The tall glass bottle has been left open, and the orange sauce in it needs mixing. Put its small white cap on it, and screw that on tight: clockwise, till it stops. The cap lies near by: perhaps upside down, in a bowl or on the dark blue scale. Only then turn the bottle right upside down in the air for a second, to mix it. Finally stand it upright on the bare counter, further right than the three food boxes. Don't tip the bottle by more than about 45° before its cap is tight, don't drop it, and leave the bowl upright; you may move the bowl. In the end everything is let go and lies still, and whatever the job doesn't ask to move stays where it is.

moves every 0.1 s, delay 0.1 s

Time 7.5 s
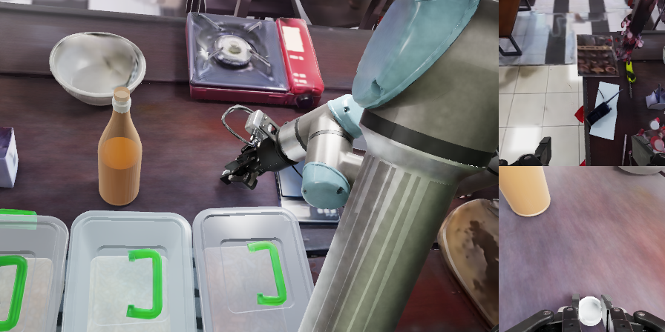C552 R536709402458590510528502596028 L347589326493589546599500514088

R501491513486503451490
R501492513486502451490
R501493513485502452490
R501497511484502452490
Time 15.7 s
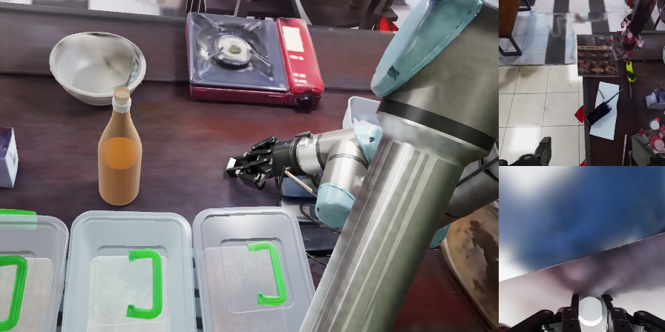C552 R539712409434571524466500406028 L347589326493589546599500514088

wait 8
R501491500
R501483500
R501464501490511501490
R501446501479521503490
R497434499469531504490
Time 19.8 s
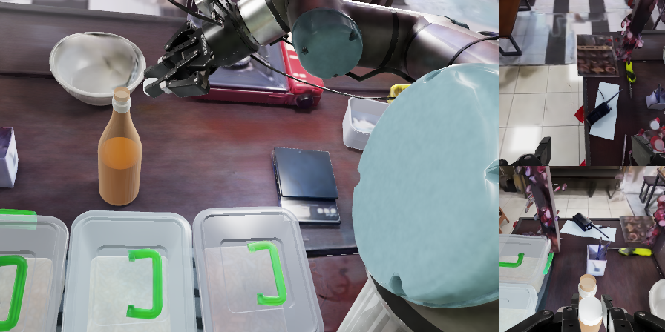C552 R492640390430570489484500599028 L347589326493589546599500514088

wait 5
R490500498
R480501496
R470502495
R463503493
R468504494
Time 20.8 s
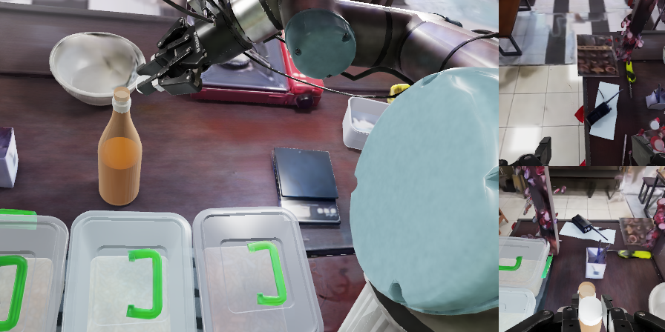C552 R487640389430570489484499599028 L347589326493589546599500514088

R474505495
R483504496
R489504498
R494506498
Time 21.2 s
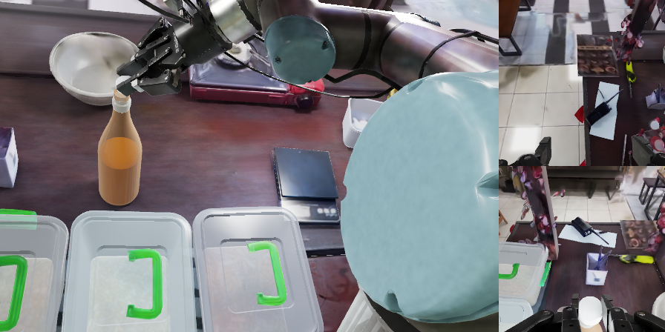C552 R482640388430570489484499599028 L347589326493589546599500514088

R497508499
R498509499
R499510499
R499509499500502500490
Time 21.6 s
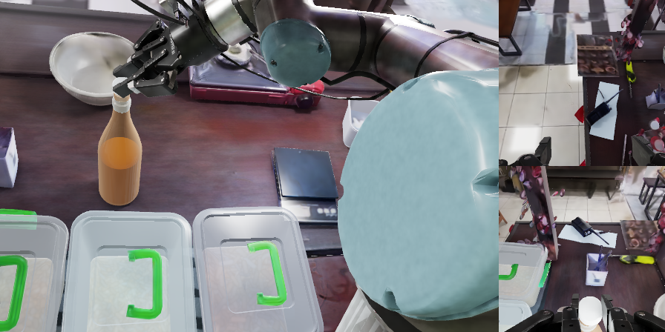C552 R481642388430570489484499599028 L347589326493589546599500514088

R499507499500504499490
R499506499499508499490
R500504499499511499490
R500503500500515500490
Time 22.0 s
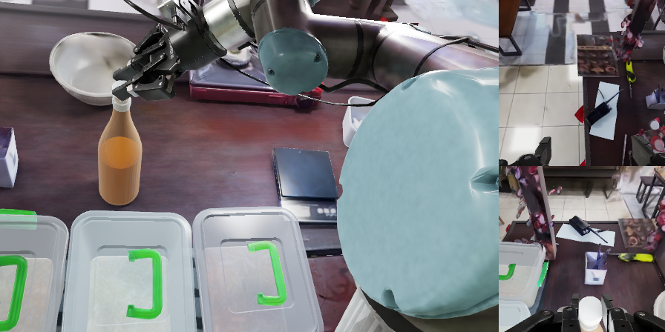C552 R481643388430571492489500599028 L347589326493589546599500514088

R500503500500518500490
R500502500500523500490
R500502500500526500490
R500501500500529500490
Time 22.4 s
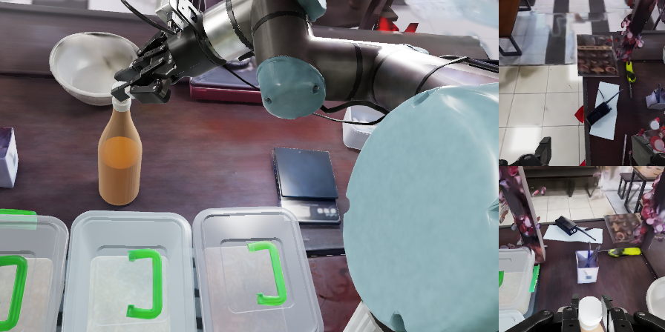C552 R481643388430571504505500600028 L347589326493589546599500514088

R500501501500532500490
R500501501500534501490
R500501501500535501490
R501501501500535501490
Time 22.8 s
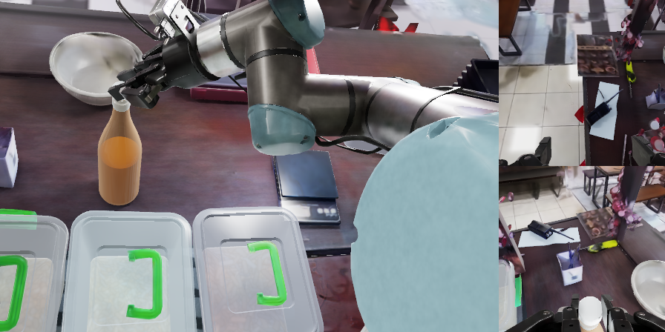C552 R481643389432571520528499596028 L347589326493589546599500514088

R501501500500535501490
R501501500500535501490
R502501500500536501490
R501500501500536501490
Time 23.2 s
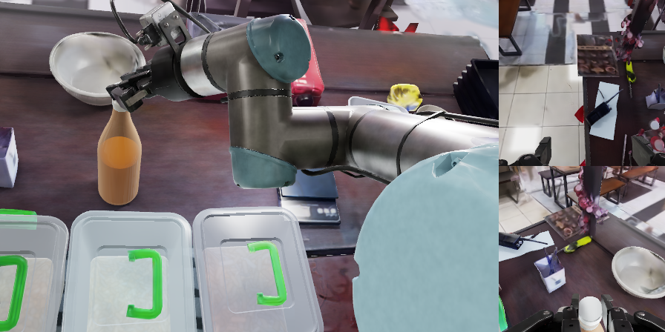C552 R481644389442571541557499582028 L347589326493589546599500514088

R502501501500536501490
R502501500500536501490
R502502500500535500490
R502502500500535500490
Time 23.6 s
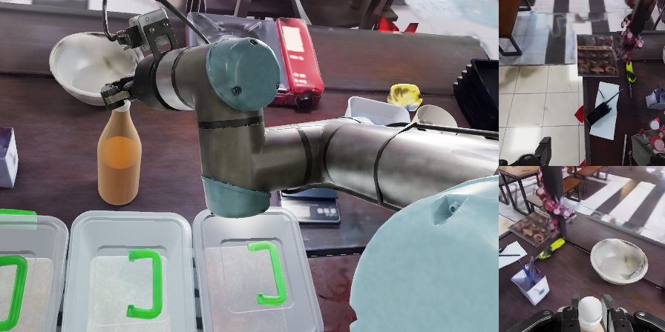C552 R482644390457571556579500561028 L347589326493589546599500514088

R502502500500535500490
R502501500500535500490
R502502500500536501490
R502502500500536501490
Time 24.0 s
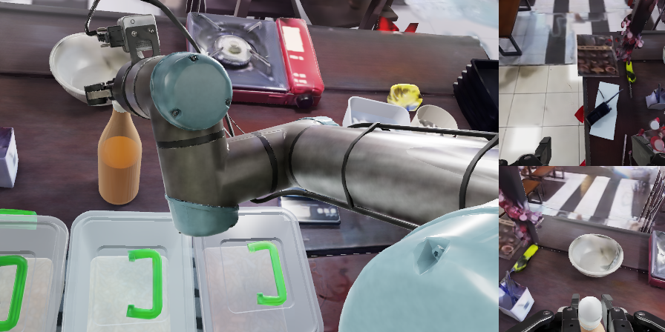C552 R482644390475571566594500535028 L347589326493589546599500514088

R502503499500536500490
R502503499500535500490
R502502499501535500490
R501502499501535500490
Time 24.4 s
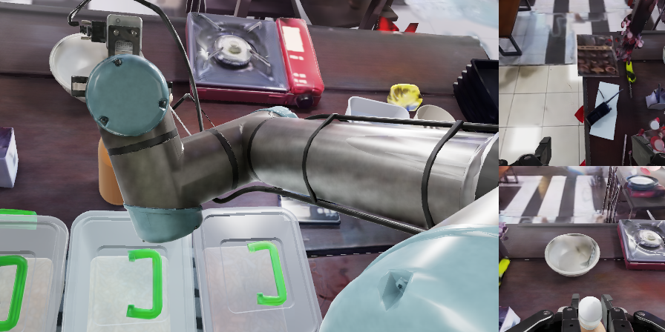C552 R483644390496571570600500506028 L347589326493589546599500514088

R501501499501535500490
R501501499501535500490
R501501499500535499490
R501501498500532499490
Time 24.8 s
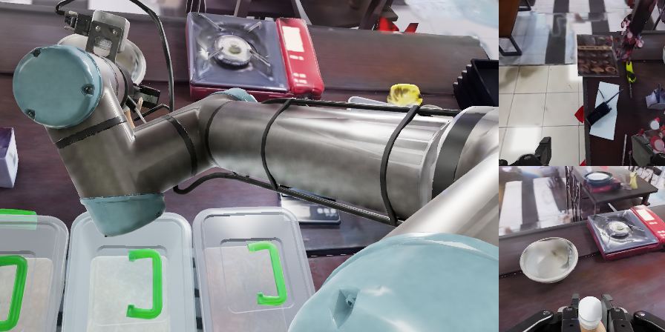C552 R483645390516571569597501477028 L347589326493589546599500514088

R501501498500530499490
R501501498500524499490
R501501499500520500490
R501501499500513500490
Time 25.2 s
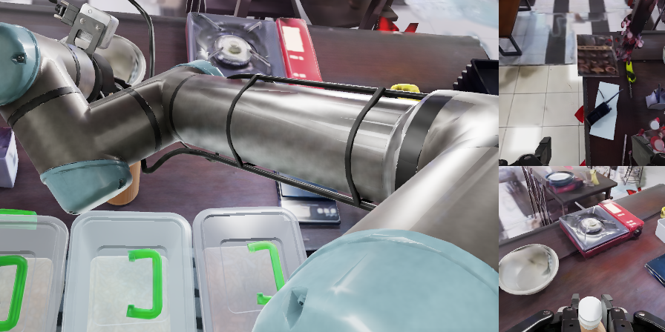C552 R483645390532571563589500454028 L347589326493589546599500514088

R500501499500508500490
R500501499500504500490
hold
hold
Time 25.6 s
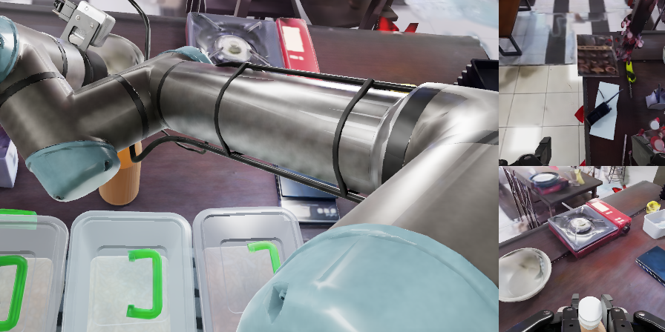C552 R484645389536571561586500449028 L347589326493589546599500514088

hold
hold
R500501500500500499518
R500501500500500499518
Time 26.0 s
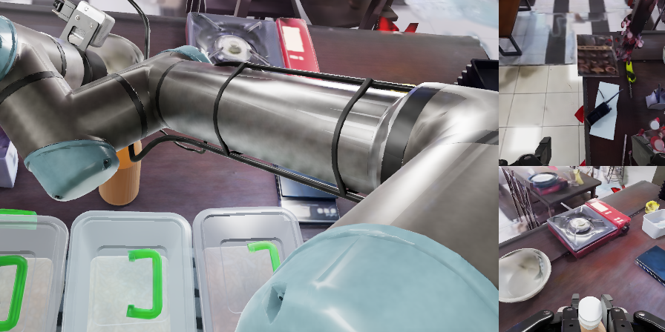C552 R484645389536571561586500448028 L347589326493589546599500514088

R500501500500500500518
R500501500500500500518
R500500500500495500513
R500498500500491500500
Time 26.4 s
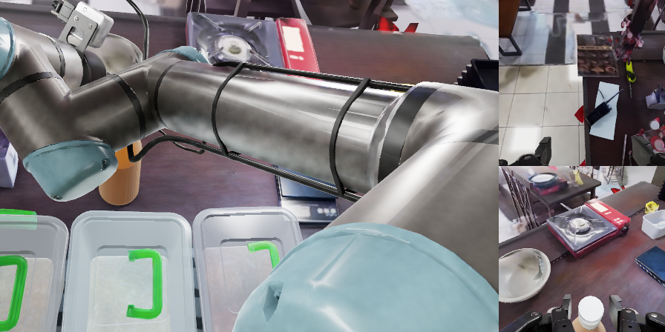C552 R483645389537571561586500448046 L347589326493589546599500514088

R499498500500481500500
R500496501500474500500
R499497501500465500500
R499496501501457500500
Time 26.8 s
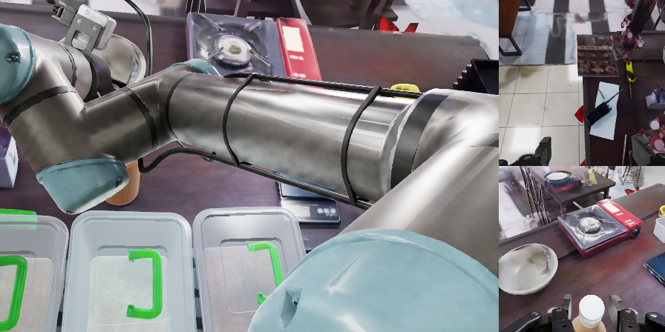C552 R483645389528571564592500460046 L347589326493589546599500514088

R498496501501452500500
R498495501501449500500
R498495500502447500500
R498495499502447500500
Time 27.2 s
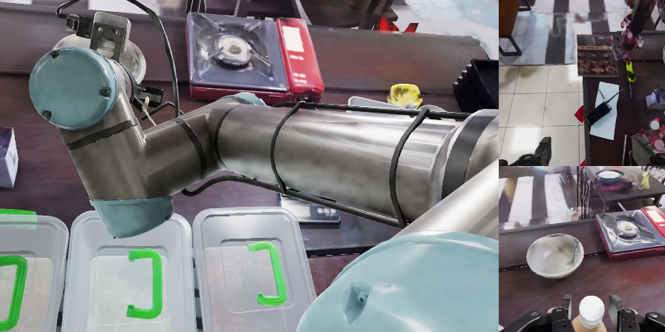C552 R482645390502572570600500497046 L347589326493589546599500514088

R498495499502446501500
R498495498502446501500
R498495498502446501500
R499496498502447501500
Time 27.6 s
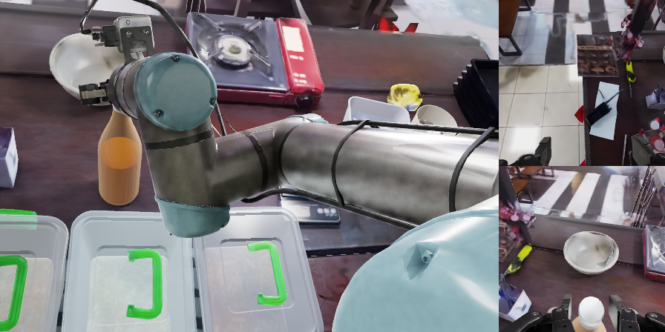C552 R482645390471572563591500541046 L347589326493589546599500514088

R499496497502447501500
R499497497502447501500
R500497497501447501500
R500495498501447502500
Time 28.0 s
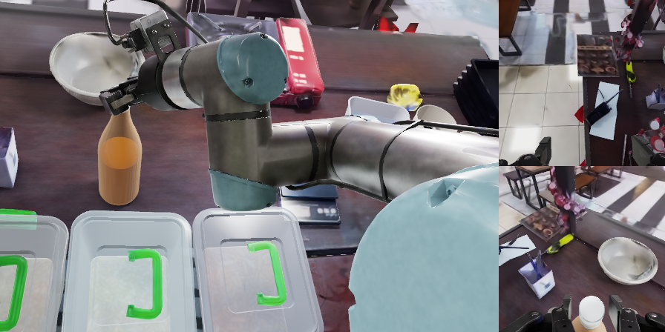C552 R481645389446572544564500577046 L347589326493589546599500514088

R500495498501447502500
R501496498501447502500
R501497499501453502500
R501497499501459502500
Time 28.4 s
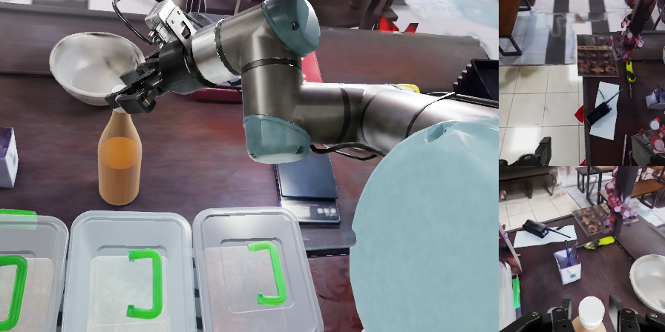C552 R481645388432572513518500598046 L347589326493589546599500514088

R501497499500471502500
R501497500500482501500
R501498500500490501500
R501498500500495501500
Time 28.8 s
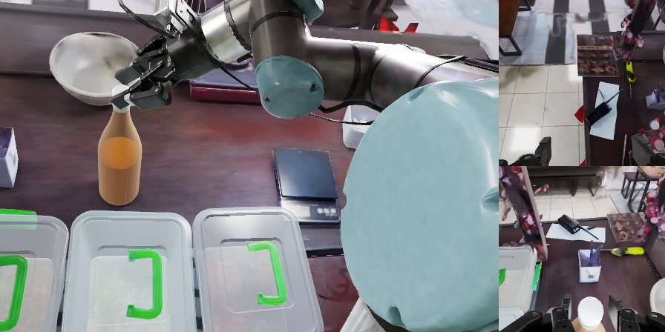C552 R481645388430571496495500600046 L347589326493589546599500514088

hold
hold
hold
hold
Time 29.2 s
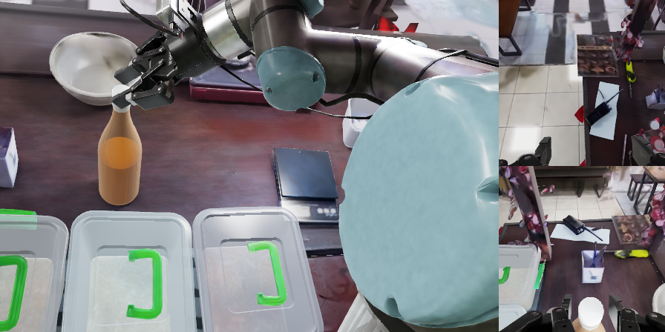C552 R481644388429570495493500600046 L347589326493589546599500514088

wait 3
R501500501
hold
R501501500500500499460
R501501500500500499460
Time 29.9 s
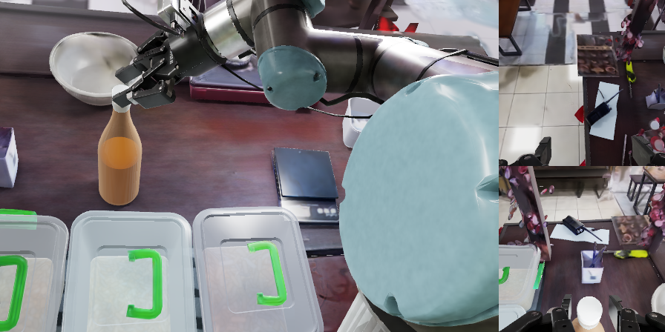C552 R481644388429570495493500600046 L347589326493589546599500514088

R501501500500500499460
hold
R500500500500500500470
R499500500500500500472
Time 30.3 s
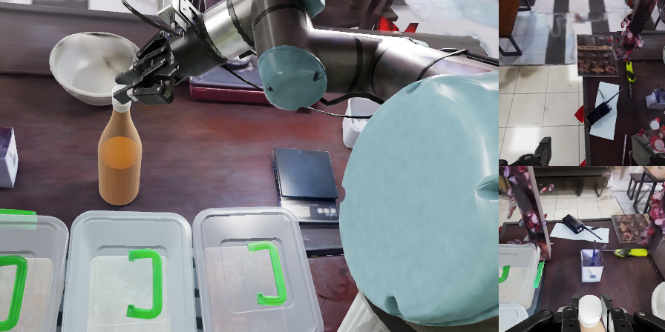C552 R482645388430571495493500600028 L347589326493589546599500514088

R499500500500502500472
R499500500500504500472
R499500500500508500490
R500501500500511500490
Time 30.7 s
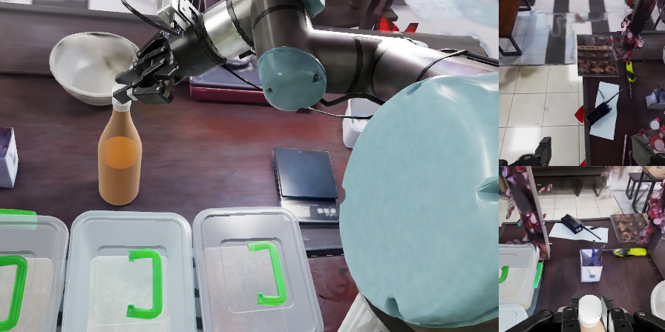C552 R481645388430571497495500600028 L347589326493589546599500514088

R500501500500515500490
R500501500500518500490
R500502500500522500490
R500502500500526500490
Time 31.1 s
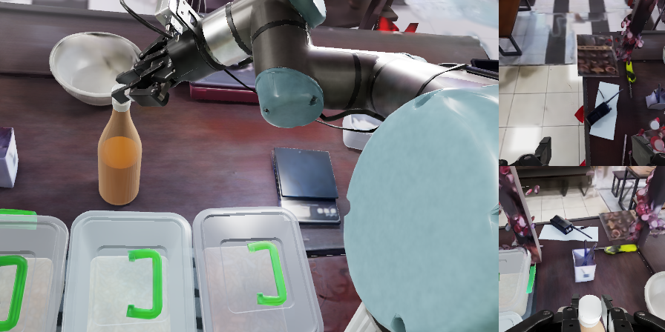C552 R481645388430571505506500600028 L347589326493589546599500514088

R501502500500529500490
R501502500500531500490
R501502500500533500490
R502502500500533500490
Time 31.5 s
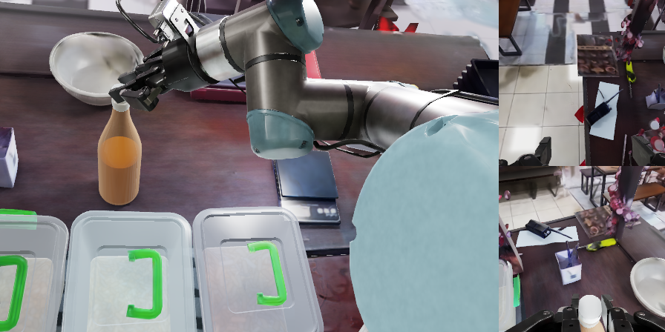C552 R481645389434571523532499595028 L347589326493589546599500514088

R502502500500534500490
R502502500499534500490
R502502500499534501490
R502502500499534501490
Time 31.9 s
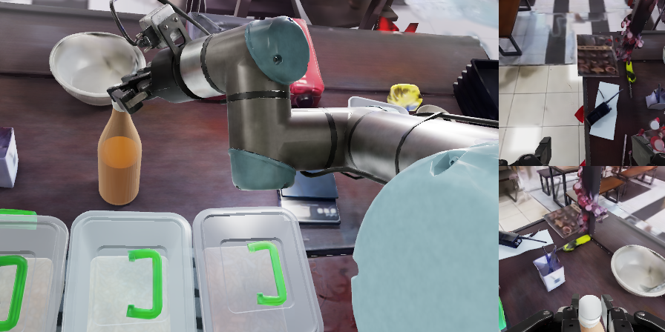C552 R481645389443571541558499582028 L347589326493589546599500514088

R502502500500534501490
R502502500500533501490
R502502500500533500490
R502502500500533500490
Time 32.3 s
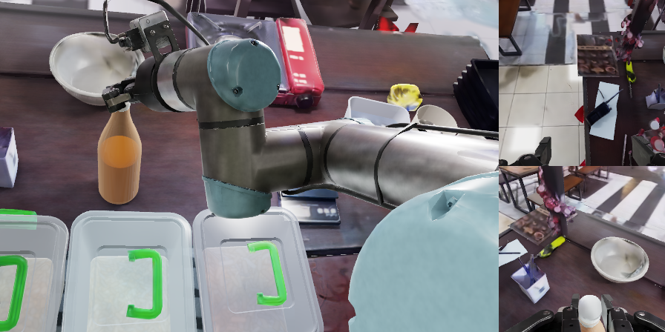C552 R482645389456571555578500562028 L347589326493589546599500514088

R502502500500534500490
R502502500500534500490
R502502500500534500490
R502502500500534500490
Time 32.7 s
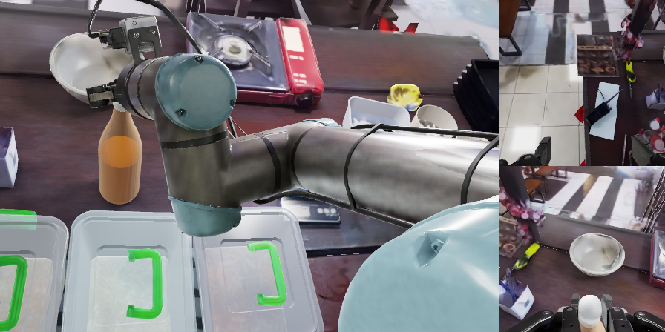C552 R482645390474571565593500537028 L347589326493589546599500514088

R502502499500533500490
R502502499500533500490
R502502499500533500490
R501502499500533500490
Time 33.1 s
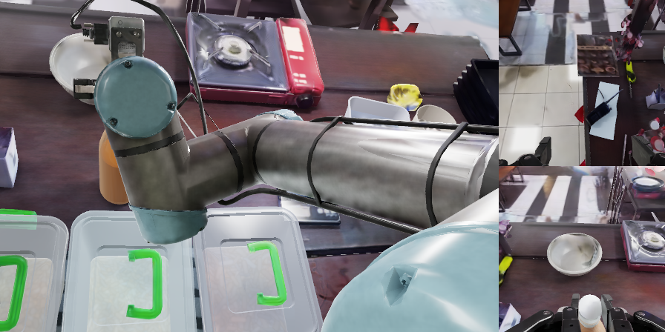C552 R483645390493571570600500510028 L347589326493589546599500514088

R501503499500533500490
R501503499500533500490
R501503499499533500490
R501503499499533500490
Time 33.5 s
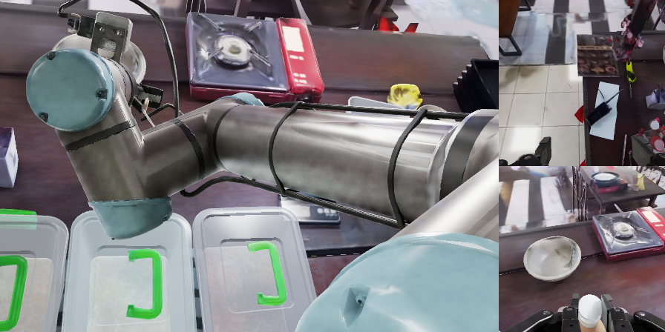C552 R483645390512571569598501482028 L347589326493589546599500514088

R501503498499531500490
R501503498499529499490
R501503498500524499490
R501503498500519499490
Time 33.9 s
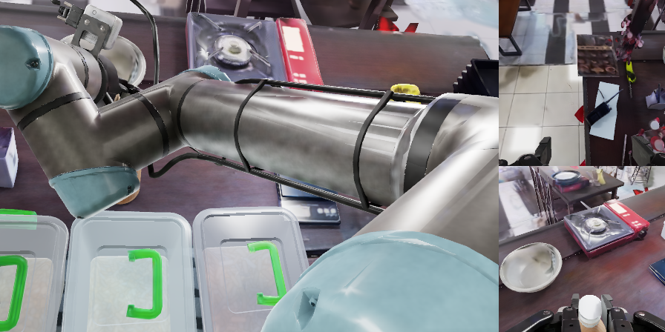C552 R484645390530571564590501457028 L347589326493589546599500514088

R501503498500513499490
R500503499499508500490
R500503499499504500490
R500503499
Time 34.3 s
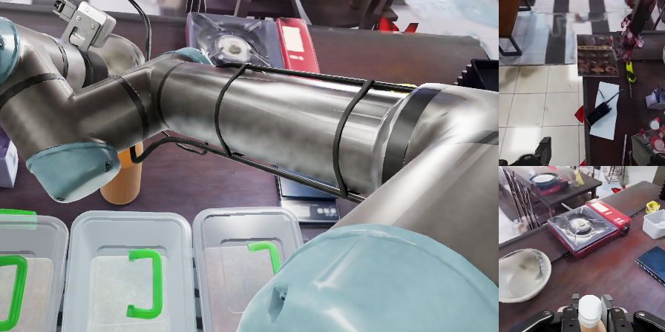C552 R484645389537571560585501448028 L347589326493589546599500514088

R500503499
R500503499
R500503499
R500503499
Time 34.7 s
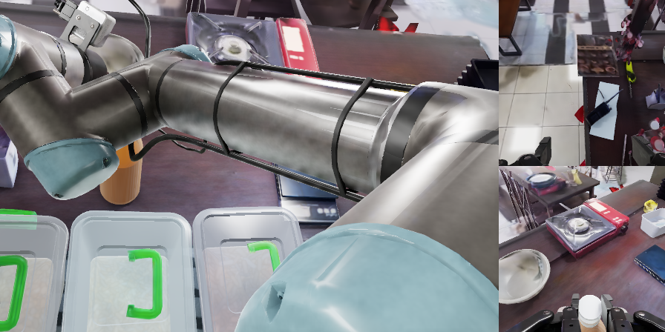C552 R484645389537571560585501447028 L347589326493589546599500514088

R500503499
R500503499
R500503499
R500503500
R500503500
R500503499499499499522
R500503499499499499522
R500503499499500500522
R500503499499500500522
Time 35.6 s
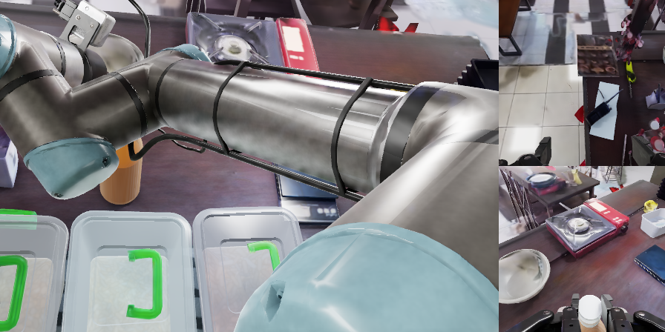C552 R484645389537571560585500447032 L347589326493589546599500514088

R500497498500495500525
R499492497501490499510
R500489492502476499519
R501488488503465499519
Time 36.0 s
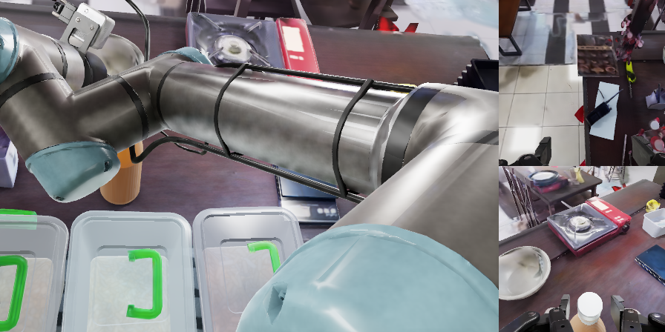C552 R483645389534571561588500452059 L347589326493589546599500514088

R503489484504455499518
R505490481505449500517
R507493481505445500518
R508495481506443500517
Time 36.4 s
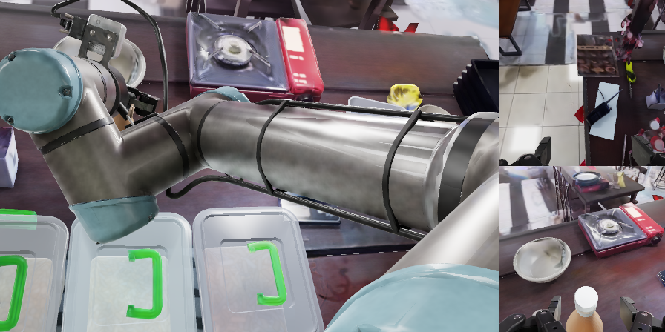C552 R484643385508570571599501488077 L347589326493589546599500514088

R510501486507443501511
R512507490508443503510
R515515497509443505500
R517521502510443506500
